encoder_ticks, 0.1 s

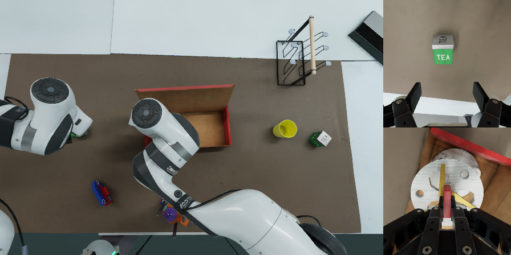R joints 35 40 11 -66 -8 105 -68, 548 92 128, -1 -1 -100, 91 42 -2, 13. L joints -31 10 23 -110 23 109 62, 560 468 152, -12 44 -89, -97 -26 0, 81. Camera 458 11 882, 15 -2 -99, 1 -100 2
2441,2500,2170,1295,1953,3244,1273,13,1700,2162,2309,797,2308,3293,2748,81

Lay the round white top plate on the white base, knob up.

2441,2518,2169,1272,1950,3295,1278,0,1704,2225,2304,800,2290,3343,2722,80
